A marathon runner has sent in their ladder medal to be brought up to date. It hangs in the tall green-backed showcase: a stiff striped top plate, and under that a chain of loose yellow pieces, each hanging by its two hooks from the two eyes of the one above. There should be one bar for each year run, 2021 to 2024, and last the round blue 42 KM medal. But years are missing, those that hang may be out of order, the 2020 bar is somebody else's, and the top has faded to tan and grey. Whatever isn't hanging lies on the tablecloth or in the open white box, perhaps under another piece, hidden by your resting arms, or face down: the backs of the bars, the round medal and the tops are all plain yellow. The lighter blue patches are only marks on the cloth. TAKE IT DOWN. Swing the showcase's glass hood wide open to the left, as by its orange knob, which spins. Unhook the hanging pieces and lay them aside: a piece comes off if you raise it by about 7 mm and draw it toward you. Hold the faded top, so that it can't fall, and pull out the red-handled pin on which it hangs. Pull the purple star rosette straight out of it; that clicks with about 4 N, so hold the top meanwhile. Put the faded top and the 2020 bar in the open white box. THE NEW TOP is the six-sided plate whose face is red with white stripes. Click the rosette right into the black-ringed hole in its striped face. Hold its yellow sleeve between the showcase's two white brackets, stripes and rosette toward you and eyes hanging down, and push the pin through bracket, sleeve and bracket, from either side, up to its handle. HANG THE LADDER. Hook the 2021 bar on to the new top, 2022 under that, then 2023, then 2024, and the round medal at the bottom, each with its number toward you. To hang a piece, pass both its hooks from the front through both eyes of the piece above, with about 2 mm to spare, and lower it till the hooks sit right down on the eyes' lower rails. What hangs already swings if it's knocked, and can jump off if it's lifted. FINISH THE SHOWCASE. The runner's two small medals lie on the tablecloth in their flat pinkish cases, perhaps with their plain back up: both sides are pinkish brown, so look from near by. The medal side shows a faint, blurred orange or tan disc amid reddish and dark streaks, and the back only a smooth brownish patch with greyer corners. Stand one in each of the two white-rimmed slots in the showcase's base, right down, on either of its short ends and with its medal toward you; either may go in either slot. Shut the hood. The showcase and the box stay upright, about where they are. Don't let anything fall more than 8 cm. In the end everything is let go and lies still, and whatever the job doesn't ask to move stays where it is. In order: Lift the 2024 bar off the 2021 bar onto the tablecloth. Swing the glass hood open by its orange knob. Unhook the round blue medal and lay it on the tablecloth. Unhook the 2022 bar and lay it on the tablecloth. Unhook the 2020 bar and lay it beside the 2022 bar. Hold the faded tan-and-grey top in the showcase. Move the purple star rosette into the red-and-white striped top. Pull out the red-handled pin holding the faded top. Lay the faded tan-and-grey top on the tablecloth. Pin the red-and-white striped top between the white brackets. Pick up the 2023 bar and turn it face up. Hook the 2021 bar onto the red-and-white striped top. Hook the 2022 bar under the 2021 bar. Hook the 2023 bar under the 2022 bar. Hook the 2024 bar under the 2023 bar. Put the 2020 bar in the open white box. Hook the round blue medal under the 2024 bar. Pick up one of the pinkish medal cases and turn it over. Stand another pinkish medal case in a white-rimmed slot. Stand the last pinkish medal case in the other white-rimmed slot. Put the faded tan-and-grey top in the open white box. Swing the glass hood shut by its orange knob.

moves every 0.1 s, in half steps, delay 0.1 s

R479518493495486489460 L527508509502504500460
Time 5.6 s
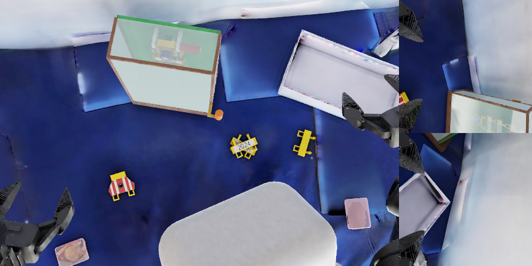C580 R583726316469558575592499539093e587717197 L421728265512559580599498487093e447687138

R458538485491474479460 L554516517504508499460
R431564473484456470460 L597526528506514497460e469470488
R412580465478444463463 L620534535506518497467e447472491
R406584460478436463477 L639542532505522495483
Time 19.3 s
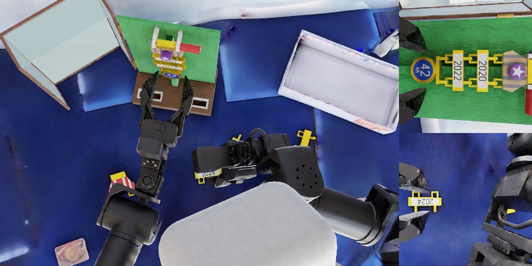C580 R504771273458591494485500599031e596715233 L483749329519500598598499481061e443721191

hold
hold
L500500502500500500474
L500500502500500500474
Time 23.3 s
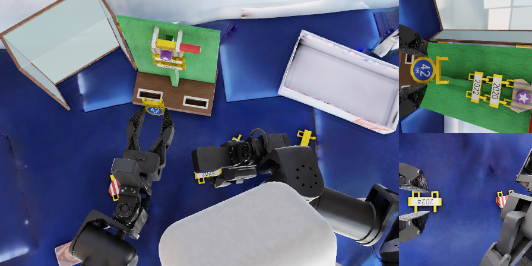C580 R504771273458591494485500599031e596715233 L471755307516529594598484488046e424709173

L416522417435486486490e456450462
L413518420439482488490e478472479
L409520424437476490490
L406522428438474494490
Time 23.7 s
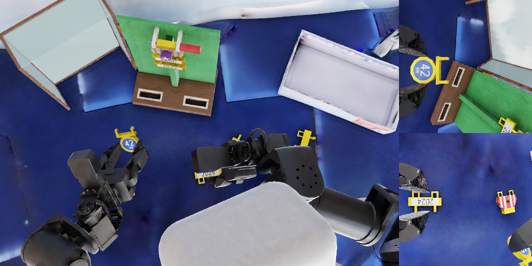C580 R504771273458591494485500599031e596715233 L456763287513570570595471511046e415700167

L404520431440472496490
L402528427439468500490
L404532427439468504490
L415540427441468505490
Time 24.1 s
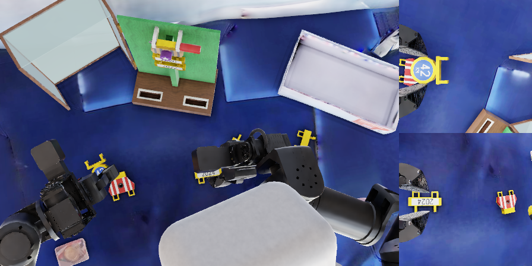C580 R504771273458591494485500599031e596715233 L438768270505595531588481543046e410700174

L420544429443468507490
L453558456465482506490e463478538
L480570485488494502490e468480528
L494556487494500501490
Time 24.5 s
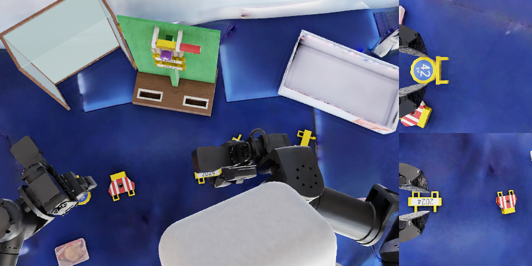C580 R504771273458591494485500599031e596715233 L426778259499600501579500561046e404698182

L499534494
L500514502e489492509
L502506500e487490506
hold
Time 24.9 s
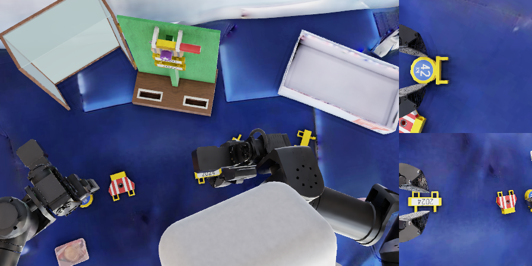C580 R504771273458591494485500599031e596715233 L425785258498600499579502562046e402697184

hold
hold
R500500500500500500540 L502500502500500500515
R500500500500500500540 L500500502500500500515
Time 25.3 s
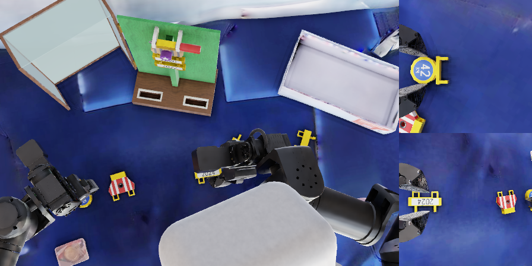C580 R504771273458591494485500599036e596715233 L425785257498600499579502561046e401696184

R500500500500500500540 L500500500500500500513
R500500500500500500522 L500500500500500500506
R500500500500500500511
hold
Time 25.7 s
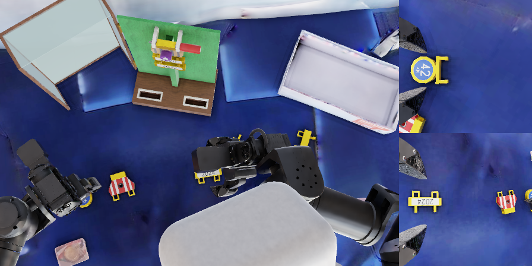C580 R504771273458591494485500599078e596715232 L426785258498600499579502561059e401696184

hold
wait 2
R501492520509512505500 L500470500
R505482539519526512500 L500440500
R511468560527540524500 L521432541525510497500e469460492
